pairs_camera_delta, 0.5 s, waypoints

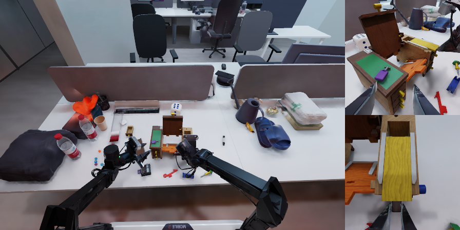R 90 202 814, 2 5 100, 100 2 -2, 11. L -134 173 777, 76 -29 58, 63 57 -53, 48. Camera 865, 1 -69 -72

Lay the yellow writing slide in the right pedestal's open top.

R: position x=+0 y=+3 z=+6 rotation rx=+0.4 ry=-0.3 rz=+0.2 grip=-11 | L: position x=+0 y=+0 z=+0 rotation rx=-0.2 ry=-0.3 rz=+0.0 grip=+1
